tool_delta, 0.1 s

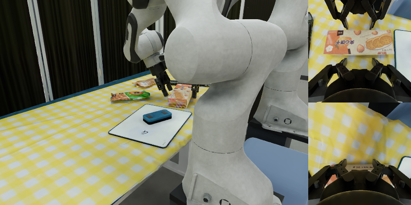R 203 382 1049, 0 100 0, -29 0 -96, 85. L 74 385 1085, 44 89 -13, -29 0 -96, 85. Camera 412, 0 38 93, 100 0 0

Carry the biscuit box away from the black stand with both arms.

R492501505500500500500 L505500509500500500500
